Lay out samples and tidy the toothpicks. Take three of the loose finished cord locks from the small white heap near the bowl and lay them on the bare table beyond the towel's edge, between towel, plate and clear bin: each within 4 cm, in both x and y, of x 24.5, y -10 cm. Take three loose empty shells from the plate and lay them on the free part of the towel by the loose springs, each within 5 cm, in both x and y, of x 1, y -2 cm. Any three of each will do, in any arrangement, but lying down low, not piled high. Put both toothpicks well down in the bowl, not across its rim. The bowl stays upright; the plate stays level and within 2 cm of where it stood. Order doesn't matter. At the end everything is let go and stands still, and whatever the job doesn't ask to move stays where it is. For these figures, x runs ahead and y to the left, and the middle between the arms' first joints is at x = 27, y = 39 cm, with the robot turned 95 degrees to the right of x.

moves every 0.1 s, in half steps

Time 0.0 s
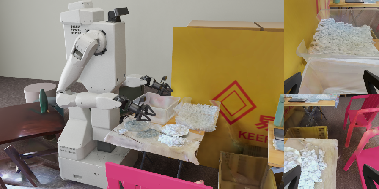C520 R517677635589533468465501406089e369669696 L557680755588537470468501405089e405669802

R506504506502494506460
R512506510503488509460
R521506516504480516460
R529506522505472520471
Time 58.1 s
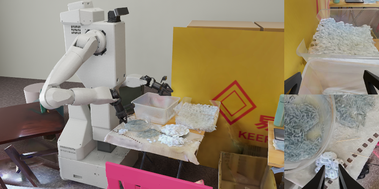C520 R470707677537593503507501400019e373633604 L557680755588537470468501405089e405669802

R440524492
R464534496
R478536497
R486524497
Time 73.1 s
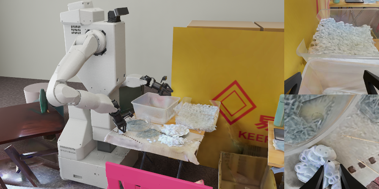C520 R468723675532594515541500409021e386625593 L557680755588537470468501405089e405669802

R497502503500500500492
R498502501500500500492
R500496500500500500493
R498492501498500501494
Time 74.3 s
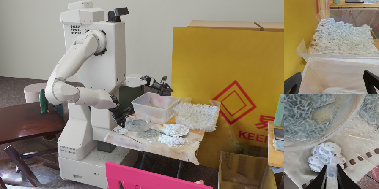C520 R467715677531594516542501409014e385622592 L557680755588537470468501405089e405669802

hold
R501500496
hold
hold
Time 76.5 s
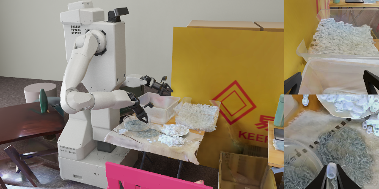C520 R510707680552585513519503402014e403641601 L557680755588537470468501405089e405669802

R572508547509514488500
R567510550509514488500
R555512546506512492500
R553514547505512490500
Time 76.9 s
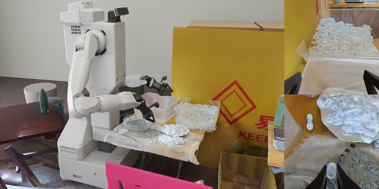C520 R522710689558581511510506401014e410652611 L557680755588537470468501405089e405669802

R558516549504514488500e521560571
R555520546505514490500e517560577
R542530547506508494500
R529536539505502496500
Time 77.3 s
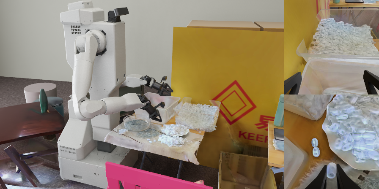C520 R534713695565576508503508400014e415661622 L557680755588537470468501405089e405669802

R525532523503502497500
R520520514e499522534
R517516513503500497500e496520529
R511518517
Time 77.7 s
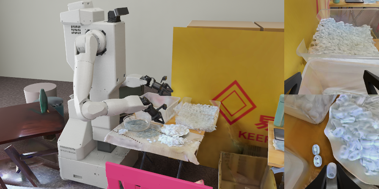C520 R538717697566574509502510400014e416664627 L557680755588537470468501405089e405669802

R506520511
R507516508501500497500
R509512507
R505508509
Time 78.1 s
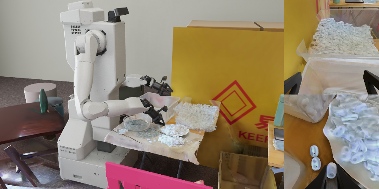C520 R539720697566574509502510401014e417665629 L557680755588537470468501405089e405669802

R503510509e495510517
R506510511e493510517
R503512514502498499500
R499508509
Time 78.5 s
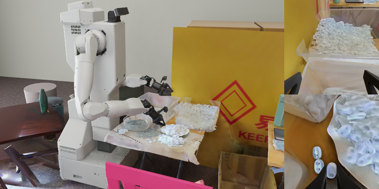C520 R540722699567574510503511401014e417666631 L557680755588537470468501405089e405669802

R499502503
R499500504
R498500505
hold
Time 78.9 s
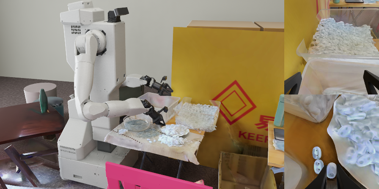C520 R540722699567574510503510401014e417666631 L557680755588537470468501405089e405669802

hold
R498498501500500500514
R498496501500500500506
R486480497498500501500
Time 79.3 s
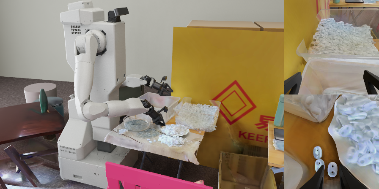C520 R540721699567574510503510401021e416665630 L557680755588537470468501405089e405669802

R472464493497502503500
R444448473496502508500
R425442457496500512500e432482471
R425458446494498513500e431478467
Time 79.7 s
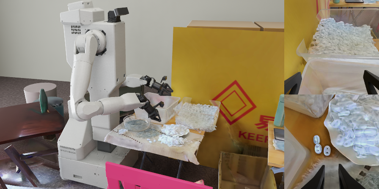C520 R531709693564577507502508400020e408663626 L557680755588537470468501405089e405669802

R428480453496496512500
R431492461497494514500
R438488456496484512500
R438490452494474513500
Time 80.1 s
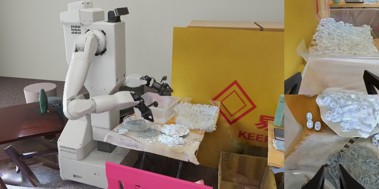C520 R517708686555582511510506401020e400656617 L557680755588537470468501405089e405669802

R460494459494482508500
R469494462493482509500
R465494481495470510500
R463494475495464510500e521424427
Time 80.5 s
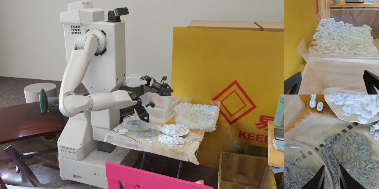C520 R508707682547586519528506404020e398646606 L557680755588537470468501405089e405669802

R468496458491466510500e524420425
R475492460490464508500e530424434
R481490458487464507500
R482492466489464506500
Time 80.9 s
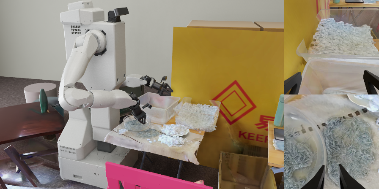C520 R501708677535590525552504414020e402633595 L557680755588537470468501405089e405669802

R482494473489466506500
R481496477489466506500e532448465
R484496478491466505500e535448466
R484494474489462506500e535446468
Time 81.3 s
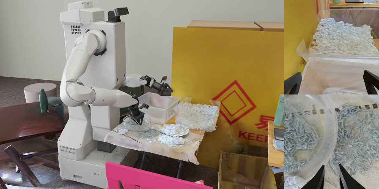C520 R495708676524593528570504428020e407625590 L557680755588537470468501405089e405669802

R485492469487458505500e532448471
R482494468486456503500e529450475
R480496467486458503500e524454477
R478496469488458502500
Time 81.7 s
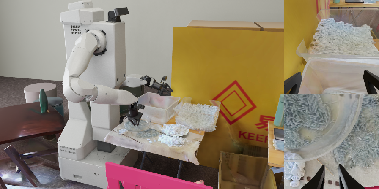C520 R489709672512596526587502451020e411617586 L557680755588537470468501405089e405669802

R481494471487462500500
R480494473489466500500
R473494478489466500500
R458502472491476499500e464490496
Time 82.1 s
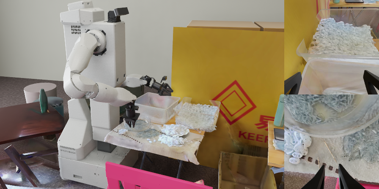C520 R482710667505598520597500474020e412612583 L557680755588537470468501405089e405669802

R451508469491486499500e444494499
R436516470492490503500e437494501
R438536480488496508500
R464540494484500508500
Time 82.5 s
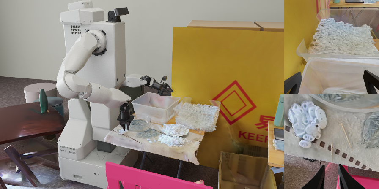C520 R472714661502599512598501480020e404612584 L557680755588537470468501405089e405669802

R494532502484500504500
R505524509492498501500e507536514
R505520502494500500500e497532514
R494524500
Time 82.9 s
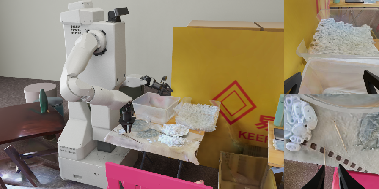C520 R476717661504600505598497480020e407617586 L557680755588537470468501405089e405669802

R480526505498500505500
R491518505
R501514502
R502514499e495518510
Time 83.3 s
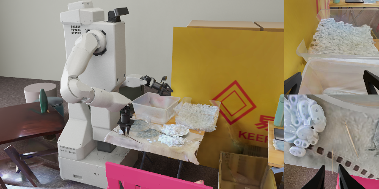C520 R473721661502600504598499480020e407619587 L557680755588537470468501405089e405669802

R502512499e493518509
R494510506
R496504506
hold
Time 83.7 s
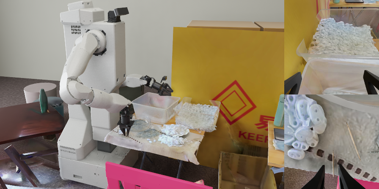C520 R473722662502600504598499480020e405621588 L557680755588537470468501405089e405669802

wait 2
R503506501498500501506
R502512499498500501506
R500510500
R498508501
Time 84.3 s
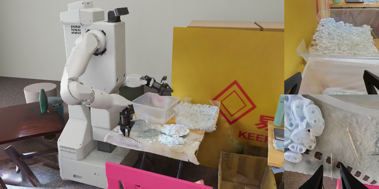C520 R474724662501600504598499480024e406622588 L557680755588537470468501405089e405669802

R498508501
R500508500
R500506500
R498508501
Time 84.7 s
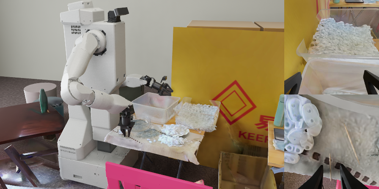C520 R474725661501600503598499480024e406623588 L557680755588537470468501405089e405669802

R498510501
R498508501e492510507
R498508501e491510505
R492512503
R498508501
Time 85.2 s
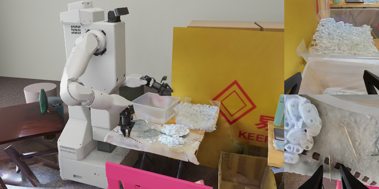C520 R474725661501600503598500480025e406623589 L557680755588537470468501405089e405669802

R498508501
R498508501
R498508501
R498508501
R498508501500500500475
R498508501500500500475
R506508498499498496489
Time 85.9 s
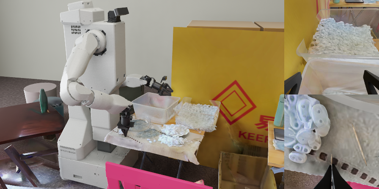C520 R472725662497600504598504479001e405623589 L557680755588537470468501405089e405669802

R511506496497498492500
R514506497499498492500
R514506497499498492500
R513498495497500492500
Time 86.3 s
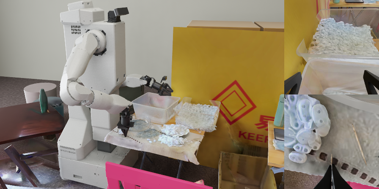C520 R472725662498600504598503480001e405623589 L557680755588537470468501405089e405669802

R513488495498500494500
R511476496500500494500
R500468500504500499500
R499460496506500498500
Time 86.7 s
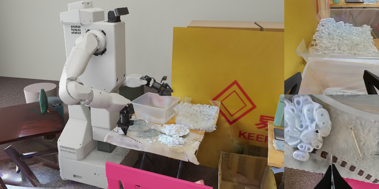C520 R472721663500600506598501481001e404622588 L557680755588537470468501405089e405669802

R502454493506500498500
R502468495
R501488496
hold
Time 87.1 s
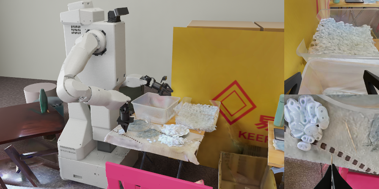C520 R473716662502600507598500481001e402618586 L557680755588537470468501405089e405669802

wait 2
R498486501508500499500
R499474503515498499500
R505456502522494496500
R507446508528492494500
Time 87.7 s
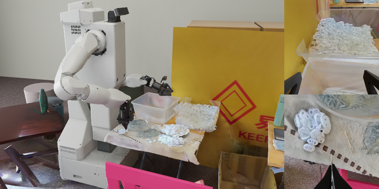C520 R473710665502598521599502485001e400615585 L557680755588537470468501405089e405669802

R515450529526492495500
R522460545520492495500
R525470551518490496500
R528480560512490498500
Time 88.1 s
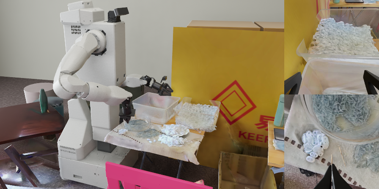C520 R476703672502594535600501491001e401614585 L557680755588537470468501405089e405669802

R530492561506494498500
R534496566504494499500
R533498569504492499500e548560527
R537500568501492497500e549560531
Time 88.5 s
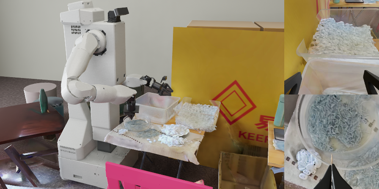C520 R483702684501593537600500495001e410623588 L557680755588537470468501405089e405669802

R531502563503494497500
R524512566503494501500
R525524563498494501500
R527522552
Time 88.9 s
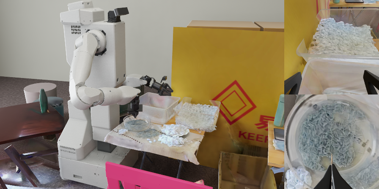C520 R488705696500593538600500499001e418632594 L557680755588537470468501405089e405669802

R520526538497496499500
R509538514496498499500
R505544502494500500500
R503528503
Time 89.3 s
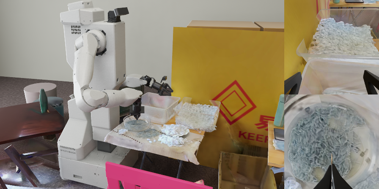C520 R491711699500594535600500501001e423637598 L557680755588537470468501405089e405669802

R502522506496500499500
R501522504e497518514
R501520502e494518513
R492520503498500501500
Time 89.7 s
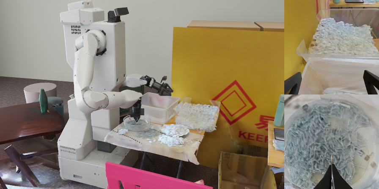C520 R490715700499594533600501501001e423640600 L557680755588537470468501405089e405669802

R498516501
R501510502
R503510501497500499500
R502512499
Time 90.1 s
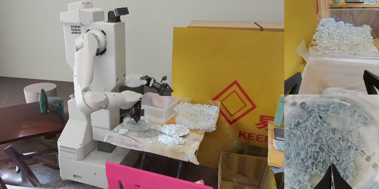C520 R490717700500595532600500501001e423640601 L557680755588537470468501405089e405669802

R504510499
R502506499
hold
hold
hold
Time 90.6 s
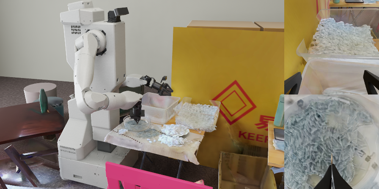C520 R491718700500595532600500501001e423641601 L557680755588537470468501405089e405669802

hold
hold
hold
hold
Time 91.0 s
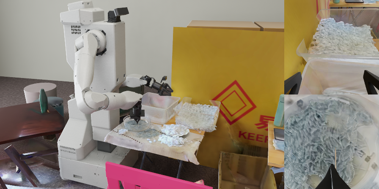C520 R491718700500595532600499501000e423641601 L557680755588537470468501405089e405669802

hold
R500498500498500501525
R498496501498500501525
R498472501503500501519
R497448499507500502500
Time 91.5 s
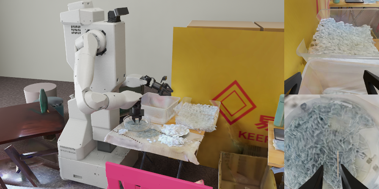C520 R489716701499594533600501502024e423640600 L557680755588537470468501405089e405669802

R490428467503500501500
R490420431
R484454414489502500500
R482494413483502500500
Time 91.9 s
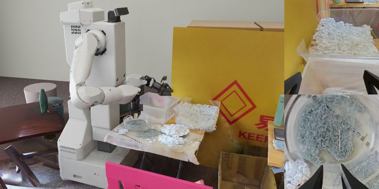C520 R488704689500595530600499501024e418631593 L557680755588537470468501405089e405669802

R480512420481502500500e463472479
R480508450488500502500e471486489
R475514454491500503500
R480516439492500501500
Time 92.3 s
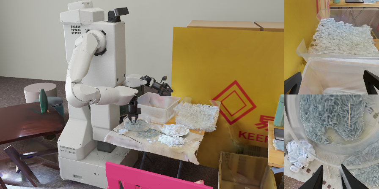C520 R484707679499598522600500502024e413627590 L557680755588537470468501405089e405669802

R481518428489502500500
R485514441492502501500
R492528467487502500500
R493538487484500502500
